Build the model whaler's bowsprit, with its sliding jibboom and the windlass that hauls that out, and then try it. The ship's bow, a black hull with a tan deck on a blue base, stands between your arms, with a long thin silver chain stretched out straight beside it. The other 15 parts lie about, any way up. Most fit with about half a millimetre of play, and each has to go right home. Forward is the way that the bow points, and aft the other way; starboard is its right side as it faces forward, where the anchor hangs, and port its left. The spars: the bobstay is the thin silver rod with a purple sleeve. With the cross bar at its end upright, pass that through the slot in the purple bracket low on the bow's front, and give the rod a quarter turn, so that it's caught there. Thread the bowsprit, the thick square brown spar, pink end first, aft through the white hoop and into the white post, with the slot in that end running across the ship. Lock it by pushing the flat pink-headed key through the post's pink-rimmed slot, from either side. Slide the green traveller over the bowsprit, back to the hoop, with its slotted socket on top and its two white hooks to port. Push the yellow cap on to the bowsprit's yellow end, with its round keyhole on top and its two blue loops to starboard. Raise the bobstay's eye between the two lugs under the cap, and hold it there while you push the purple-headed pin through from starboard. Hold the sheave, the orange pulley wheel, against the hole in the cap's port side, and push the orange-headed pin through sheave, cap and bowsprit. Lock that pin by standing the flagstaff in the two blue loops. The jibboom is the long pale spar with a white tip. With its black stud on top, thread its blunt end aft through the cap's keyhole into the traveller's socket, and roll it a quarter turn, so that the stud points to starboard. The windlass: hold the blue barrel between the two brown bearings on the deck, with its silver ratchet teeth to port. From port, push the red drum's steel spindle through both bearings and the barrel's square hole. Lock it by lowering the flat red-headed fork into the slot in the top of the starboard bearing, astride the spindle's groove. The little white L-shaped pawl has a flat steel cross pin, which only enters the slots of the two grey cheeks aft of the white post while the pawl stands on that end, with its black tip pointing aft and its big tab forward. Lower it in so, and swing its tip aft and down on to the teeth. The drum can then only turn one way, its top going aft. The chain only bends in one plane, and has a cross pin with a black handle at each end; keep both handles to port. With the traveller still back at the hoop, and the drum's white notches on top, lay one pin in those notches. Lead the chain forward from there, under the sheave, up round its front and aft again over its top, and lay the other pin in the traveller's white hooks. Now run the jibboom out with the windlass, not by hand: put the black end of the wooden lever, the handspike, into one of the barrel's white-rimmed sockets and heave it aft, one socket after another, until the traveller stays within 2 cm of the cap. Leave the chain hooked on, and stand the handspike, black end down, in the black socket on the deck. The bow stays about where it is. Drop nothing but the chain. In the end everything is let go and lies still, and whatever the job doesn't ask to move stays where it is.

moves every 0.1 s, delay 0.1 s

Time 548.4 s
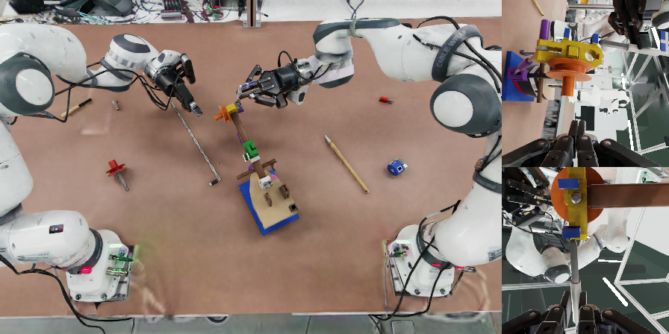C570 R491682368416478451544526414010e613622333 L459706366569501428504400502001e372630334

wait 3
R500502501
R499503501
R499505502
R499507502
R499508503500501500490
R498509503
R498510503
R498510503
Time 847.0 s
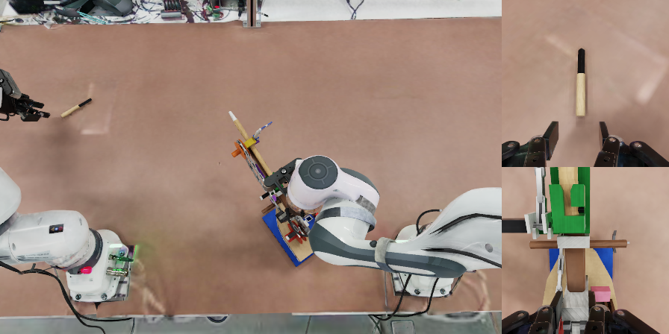C570 R534722292500600499581501559029e628594254 L307743387536588531565501424045e357609312

hold
R503500496
R503500496
R503500497
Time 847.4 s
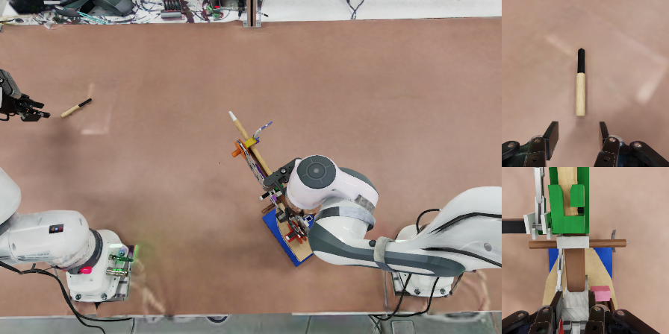C570 R534722292501600499581500559029e628594255 L307743387536588531565501424045e357609312

R502499498
R501499498
R500499499
R500498499
R499498500
R499497501
R498497501
R498497502
R497496502
R497496503
R496495503
R496495504
R495495505
R495494505
R494494506
R494493506
R493493507
R493493507
R493493507
R493493507
R493493507
R493493507
R493493507
R493493507
R493493507
R493493507
R493493507
R493493507
R493493507
R493493507
R493493507500500501490
R493493507
R493493507500502501490
R493493507
R492493506501503501490
R492493506501504501490
R492493506501504501490
R492493506501505501490
R492493506501505501490
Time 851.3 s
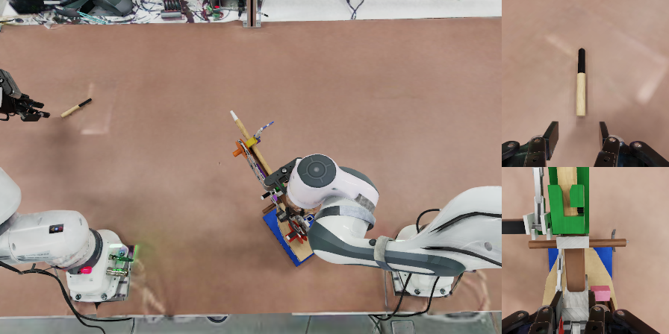C570 R534722292502600498581500558029e628594255 L307743387535588531565501424045e357609312

R491493506501506501490
R491493506501506502490
R491493506501507502490
R490493506501507502490
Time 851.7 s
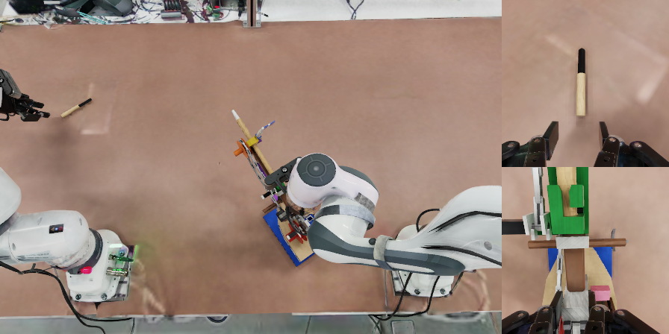C570 R535722292502600498582500557029e628594255 L307743387535588531565501424045e357609312

R490493505502507502490
R490493505502508502490
R489493505502508502490
R489493505502508502490
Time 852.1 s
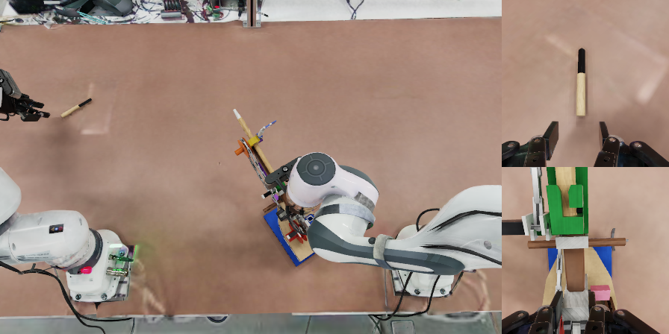C570 R535722292502600497583499555029e628594255 L307743387536588531565501424045e357609312

R500500500500500500490
hold
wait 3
R500500500500500500518
R500500500500500500518
